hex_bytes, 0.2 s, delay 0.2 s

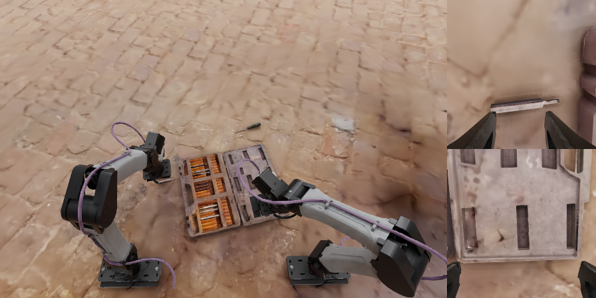R 154 816 317, -6 94 32, 98 -1 22, 90. L -253 880 464, 1 97 24, 99 -5 16, 38. Camera 933, 0 83 56, 100 0 0

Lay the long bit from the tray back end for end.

8008008008008008000007FF81F82C83F7462EB937
